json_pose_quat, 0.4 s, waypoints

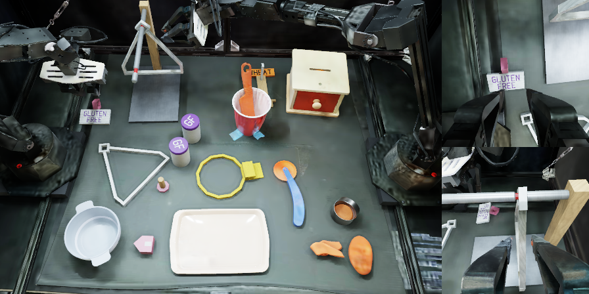R 273 154 214, 0 91 -41, 100 0 2, 22. L 159 354 108, 22 -7 -97, -5 -100 6, 29. Camera -427 -3 812, 52 1 -85, 3 -100 0
{"right": {"position": [0.273, 0.154, 0.214], "rotation": [0.380, -0.589, -0.598, -0.389], "gripper": 0.022}, "left": {"position": [0.159, 0.354, 0.108], "rotation": [0.031, 0.993, -0.021, 0.112], "gripper": 0.029}}

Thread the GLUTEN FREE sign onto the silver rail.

{"left": {"position": [0.178, 0.368, 0.084], "rotation": [-0.005, 0.992, 0.021, 0.127], "gripper": 0.028}}
